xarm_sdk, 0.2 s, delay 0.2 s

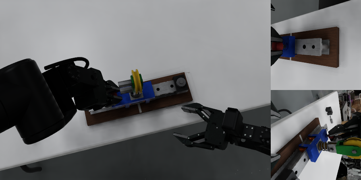R 325 -74 44, 44 79 -42, 87 -49 0, 68. L 415 85 102, 2 -50 -86, 100 5 0, 18. Camera 212 70 825, 27 -5 -96, -19 -98 0
right.set_servo_cartesian([325.1, -73.8, 44.3, 179.8, -64.9, 61.0])
right.set_gripper_position(546)
left.set_servo_cartesian([414.6, 85.3, 102.3, -179.7, 30.2, 92.7])
left.set_gripper_position(143)

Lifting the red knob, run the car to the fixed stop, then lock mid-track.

right.set_servo_cartesian([325.3, -73.7, 44.6, 179.8, -64.9, 60.9])
right.set_gripper_position(549)
left.set_servo_cartesian([414.8, 82.4, 99.5, -179.6, 30.1, 92.9])
left.set_gripper_position(0)
